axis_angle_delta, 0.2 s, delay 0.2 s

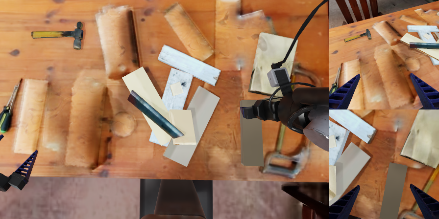R 362 -259 161, 24 18 -95, 20 -97 -14, 102. L 237 418 281, 75 -30 -59, -37 -93 0, 103. Camera 291 5 833, 8 4 -100, 1 -100 -4

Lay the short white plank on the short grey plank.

right position: 7.7 4.8 -3.7; rotation: 0.24 -0.08 0.97 14.9; gripper: 10.3
